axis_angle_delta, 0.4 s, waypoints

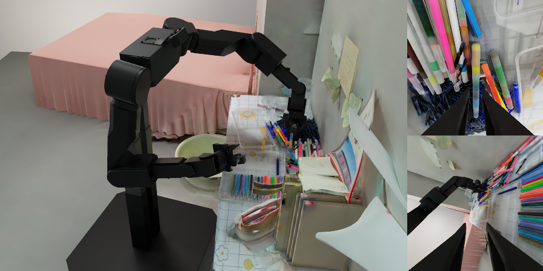R 434 -12 168, 40 90 -14, 29 -27 -92, 35. L 596 354 37, 0 -1 -100, -100 -9 0, 21. Base. Camera 717 -1202 1067, -27 78 -56, 94 33 0

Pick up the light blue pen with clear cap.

right position: 0.0 0.0 0.0; gripper: 3.5
left position: 0.0 -0.1 -1.1; rotation: 0.20 0.95 0.24 0.1; gripper: 2.2
base: 0.0 0.0 0.0
